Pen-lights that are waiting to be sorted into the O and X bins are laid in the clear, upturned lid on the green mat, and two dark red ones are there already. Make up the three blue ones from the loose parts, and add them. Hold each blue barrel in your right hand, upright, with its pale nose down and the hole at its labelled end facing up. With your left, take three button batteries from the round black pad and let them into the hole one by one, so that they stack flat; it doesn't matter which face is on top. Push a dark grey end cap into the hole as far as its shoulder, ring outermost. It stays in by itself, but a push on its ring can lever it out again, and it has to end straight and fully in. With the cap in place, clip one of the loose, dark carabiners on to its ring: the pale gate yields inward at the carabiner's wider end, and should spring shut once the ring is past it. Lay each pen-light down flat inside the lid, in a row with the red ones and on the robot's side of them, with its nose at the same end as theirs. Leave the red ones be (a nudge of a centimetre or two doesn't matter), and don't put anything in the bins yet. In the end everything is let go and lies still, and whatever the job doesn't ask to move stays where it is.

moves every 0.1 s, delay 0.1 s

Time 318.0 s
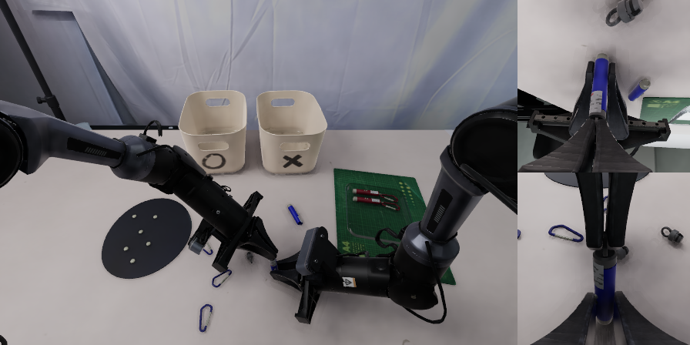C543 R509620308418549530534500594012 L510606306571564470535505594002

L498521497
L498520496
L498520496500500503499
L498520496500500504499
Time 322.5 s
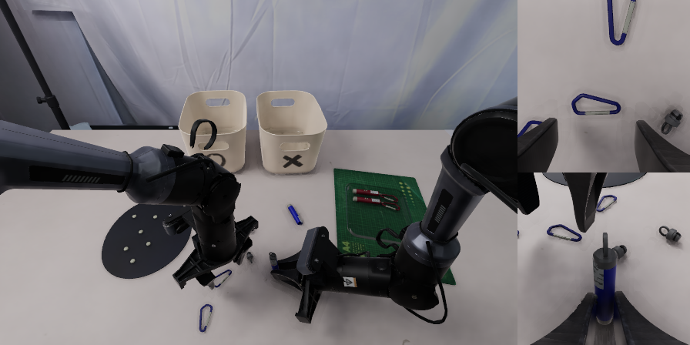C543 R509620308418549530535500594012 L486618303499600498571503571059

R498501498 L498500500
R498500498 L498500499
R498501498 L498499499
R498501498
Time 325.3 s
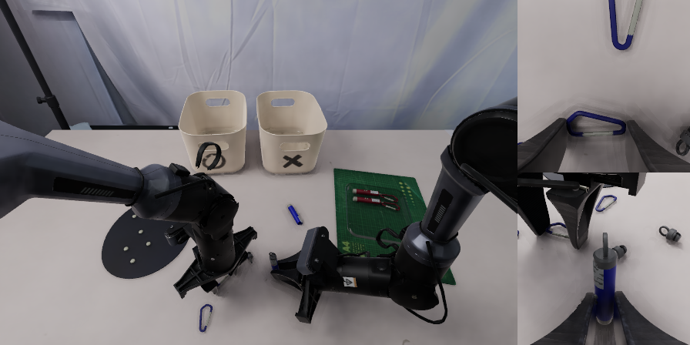C543 R509620308418549530535500594012 L485624302499600500572501569044

R498501498 L514469512495484493490
R498501498 L516471514494480491490
R498501498 L518472514493479490490
R498500498 L519472515492478490490
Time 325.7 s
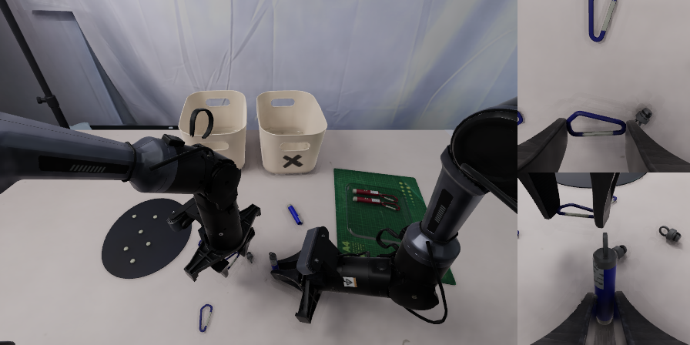C543 R509620308418549530535500594012 L491615307507600497560498580044

R498500498 L521478509492483492490
R498501498 L521485503493488495490
R498501498 L518491498494493497490
R498501498 L515495495495496499490
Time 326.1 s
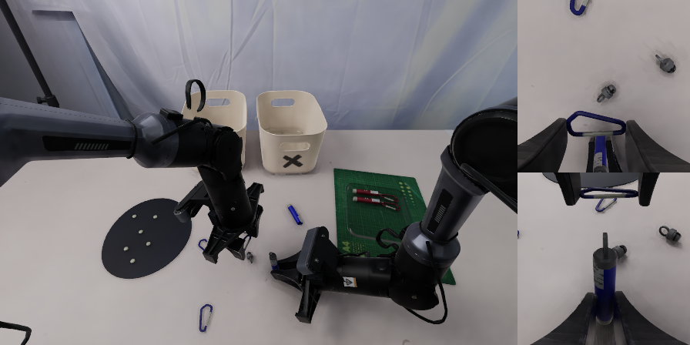C543 R509620308418549530535500594012 L498609312517598494545497589044

R498501498 L513497493496498500490
R498501498 L512498493
R498501498 L510498493
R498500498 L510498493
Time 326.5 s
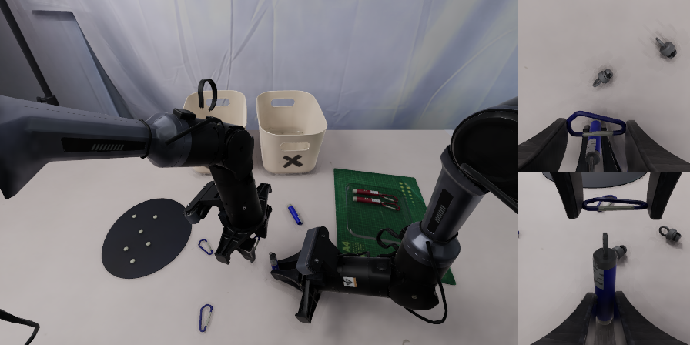C543 R509620308418549530535500594012 L502609311517598493543499590044

R498501498 L509498494
R498501498 L508498495
R498500498 L505497496
R498501498 L503497496
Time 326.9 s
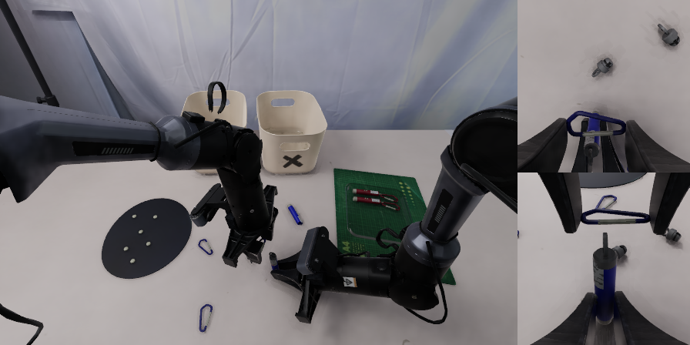C543 R509620308418549530535500594012 L505609310518598493543499590044

R498501498 L501497497
R498501498 L501497497
R498500498 L501497497
R498501498 L501497497
R498501498 L501498497
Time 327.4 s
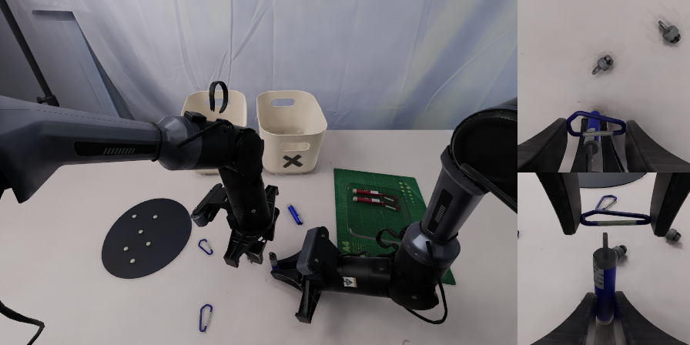C543 R509620308418549530535500594012 L505609310517598492542500591044

R498501498 L501499498
R498501498
R498501498
R498500498
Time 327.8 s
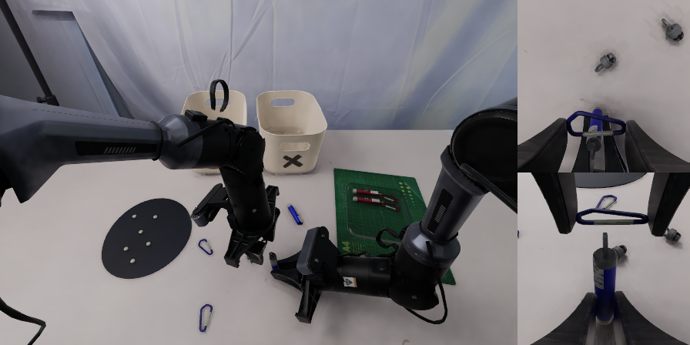C543 R509620308418549530535500594012 L505609309517598491542501591044

R498501498 L503501499
R498501498 L505503498
R498500498 L506503497
R498501498 L506502497
R498501498 L507500499
R498501498 L508498500
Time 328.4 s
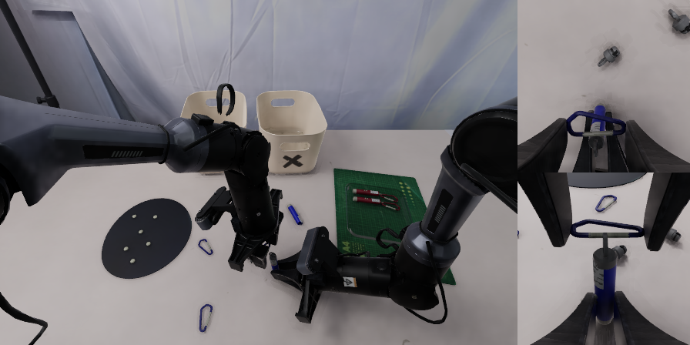C543 R509620308418549530535500594012 L507610308517598490542502591044

R498501498 L508498499
R498501498 L505498499
R498501498 L504498500
R498501498 L503498500
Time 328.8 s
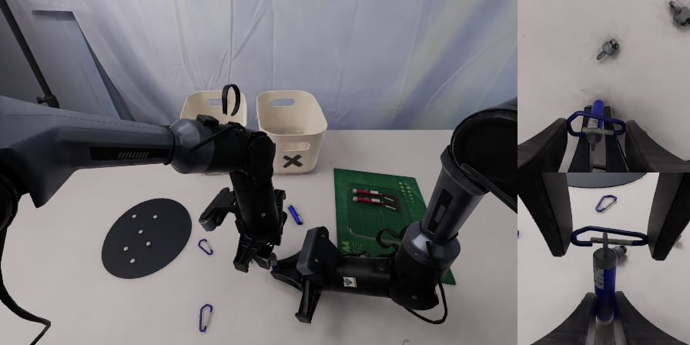C543 R509620308418549530535500594012 L508609307517598490541502591044

R498501498 L503498500
R498501498 L503498500
R498501498 L503498500
R498500498 L503498500
R498500498 L503498500
R498501498 L502499501
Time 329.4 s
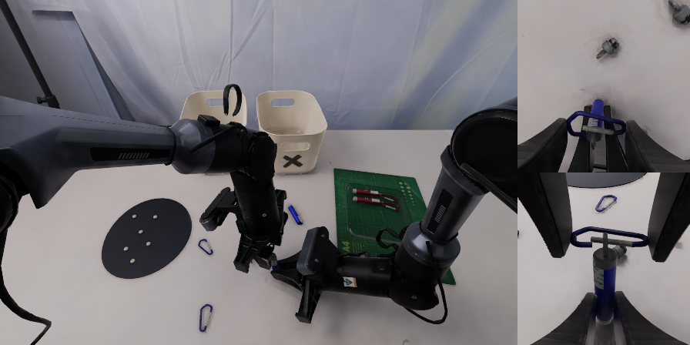C543 R509620308418549530535500594012 L509609307516598491542502591044

R498501498 L501499501
R498501498
R498501498
R498501498 L502498502
R498501498 L504497502
R498501498 L504497504
R498500498 L503499504
R498500498 L500502504
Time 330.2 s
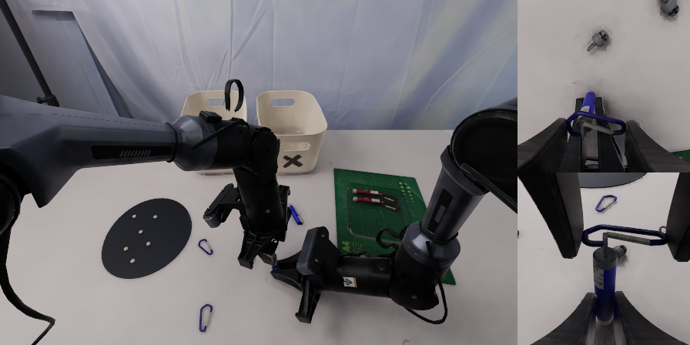C543 R509620308418549530535500594012 L511608309518598492542499591044

R498501498 L499502504
R498501498 L499502504
R498501498 L498502503
R498500498 L498502503
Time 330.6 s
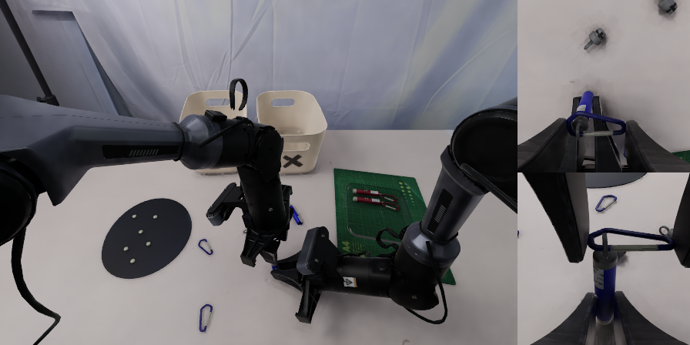C543 R509620308418549530535500594012 L511608309517598491543501590044

R498501498 L498501503
R498501498 L497501503
R498500498 L497501503
R498501498 L497501502
R498501498 L498501502
R498500498 L498501501
R498501498 L498501501
R498501498 L498502500
R498500498 L499502500
R498501498
R498501498
R498501498
R498501498 L499505500
R498500498 L498510499
R498500498 L498514498
R498501498 L498517497
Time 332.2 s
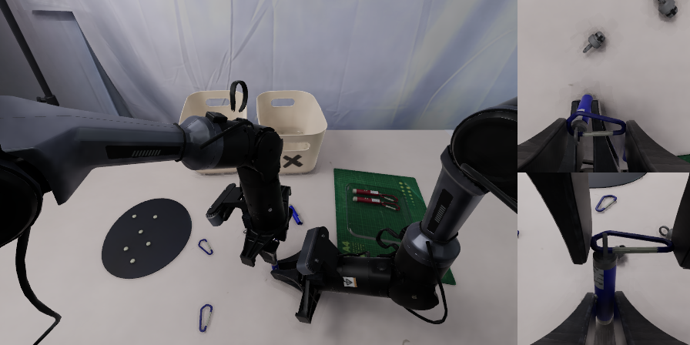C543 R509620308418549530535500594012 L511609310517598491542501591044

R498501498 L499520496
R498500498 L498523496
R499500499 L498525495
L498525495
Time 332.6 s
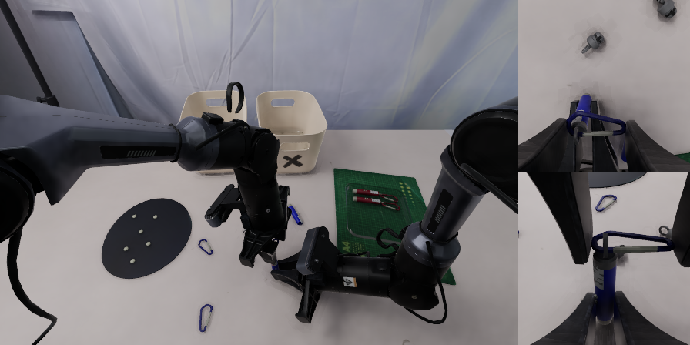C543 R509620308418549530535500594012 L511609310519598492542499591044

L498528495
L497530494
L497533494
L497535493499500503490
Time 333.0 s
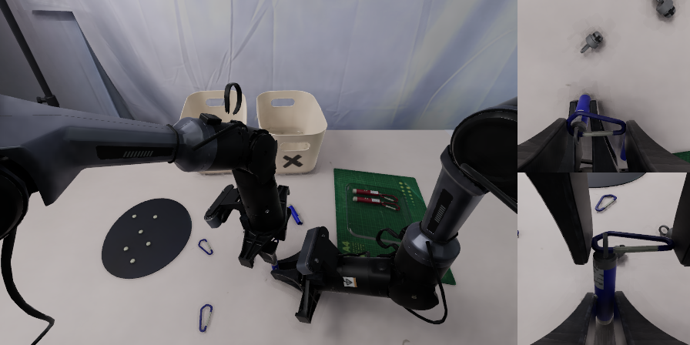C543 R509620308418549530535501594012 L511609310520598493542498591044

L498534493499500503490
L498533494499500503490
L498533494498501503490
L498533494498501504490
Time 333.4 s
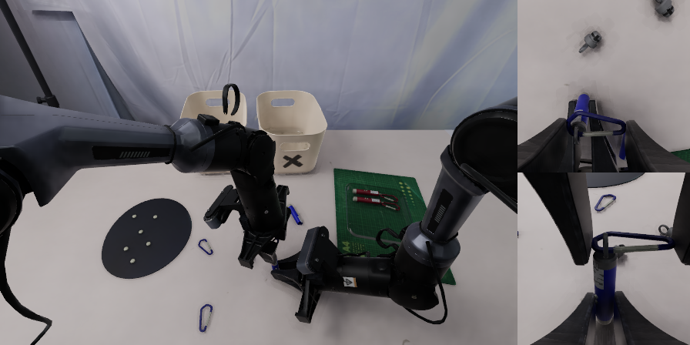C543 R509620308418549530535501594012 L511609310521598494542497591044

L498533494498501504490
L498533494498501504490
L497534493498501504490
L497534493498501504490
L498527494498501504515
L499520496498501504515
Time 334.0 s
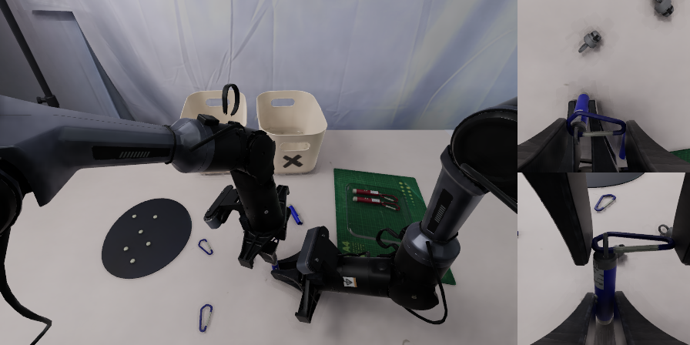C543 R509620308418549530535501594012 L511609310521598494542497591045

L498516496497500504512
L499497498
L501486501
L501482501
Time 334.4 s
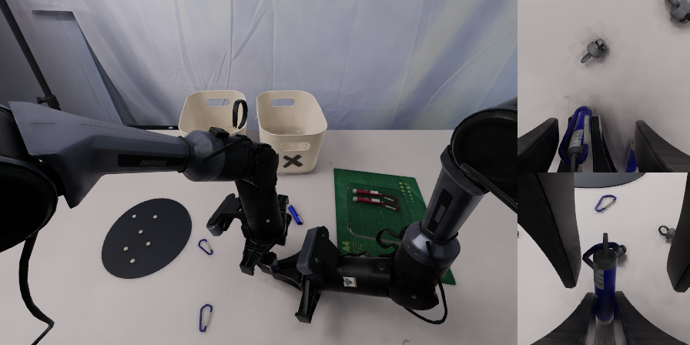C543 R509620308418549530535501594012 L511615309518598491542501591057

L496476502
L491471503
L477475508
L466481512502500500500
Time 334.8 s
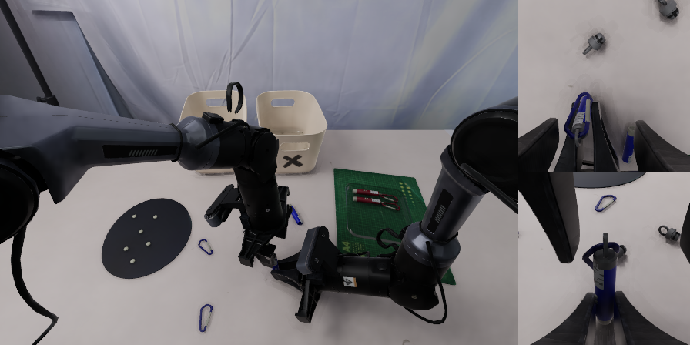C543 R509620308418549530535501594012 L510608310519598491541501591057

L464487512
L461495509501500500487
L459500507500500500487
L458503506499500501494
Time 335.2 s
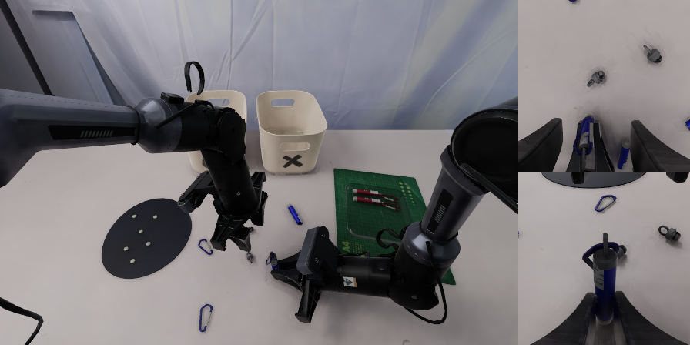C543 R509620308418549530535501594012 L498605314519598492540500592049

L459505505499499500485
L460505504499499499485
L461506504499498499493
R500490500 L461506505500498499489
